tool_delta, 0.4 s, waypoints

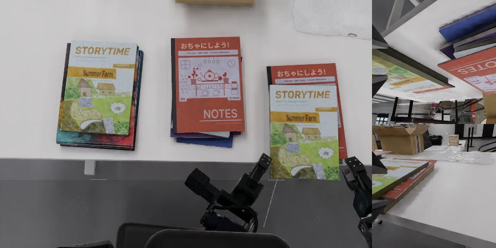R 399 1093 137, -24 45 86, 12 89 -44, 37. L 184 1092 145, 50 47 73, 27 -88 38, 36. Camera 1152, 0 98 22, 100 0 0

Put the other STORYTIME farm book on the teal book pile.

R500533493552485496500 L577454411465512497501
